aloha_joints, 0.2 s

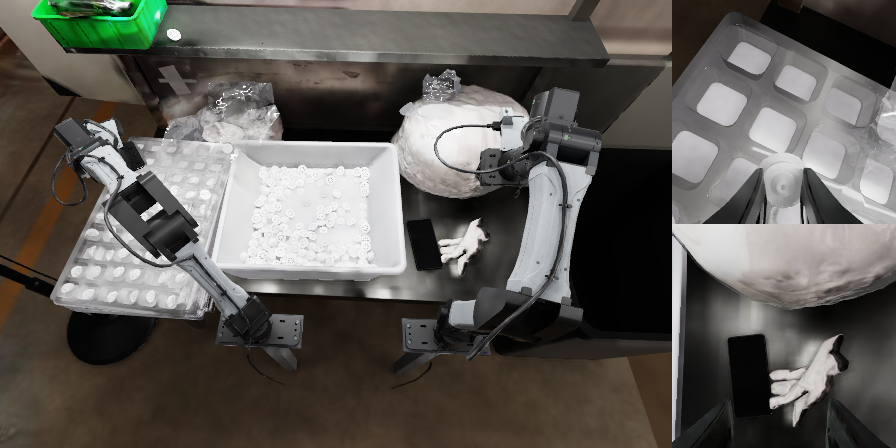R joints -13 77 98 -84 -9 -13, 274 -271 314, 48 4 -88, 3 -100 -2, 46. L joints 50 120 104 -38 26 15, 406 593 161, 68 12 -73, 36 -91 19, 20. Camera -178 38 901, 48 1 -88, 4 -100 0
[0.869, 2.097, 1.822, -0.659, 0.450, 0.262, 0.20, -0.233, 1.336, 1.712, -1.467, -0.151, -0.230, 0.47]

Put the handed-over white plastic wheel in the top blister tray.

[0.886, 2.174, 1.927, -0.696, 0.351, 0.296, 0.16, -0.240, 1.363, 1.716, -1.476, -0.114, -0.216, 0.47]
